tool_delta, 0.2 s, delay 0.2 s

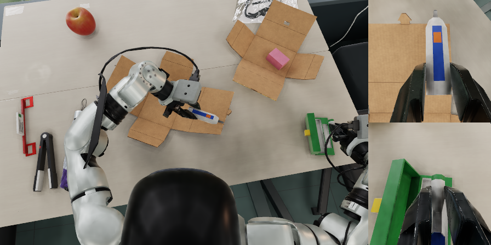R 427 600 184, -7 64 77, 100 1 8, 13. L 30 546 207, 70 67 -25, -34 1 -94, 24. Camera 671, 0 95 31, 100 0 0

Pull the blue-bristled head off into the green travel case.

R486507510497497501487 L500500500500500500485
